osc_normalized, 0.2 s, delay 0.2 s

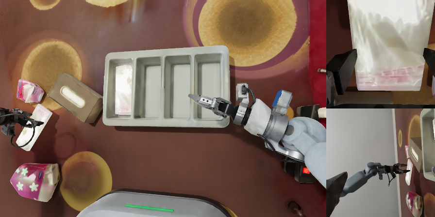R 380 -140 297, 34 94 -5, 0 -5 -100, 101. L 326 593 67, -1 2 -100, 51 86 1, 74. Camera 294 -199 901, 9 23 -97, 2 -97 -23

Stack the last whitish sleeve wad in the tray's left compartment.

[0.000, 0.000, 0.000, 0.000, 0.000, 0.000, -1.00, 0.024, -0.139, 0.073, -0.022, -0.026, 0.367, 0.35]
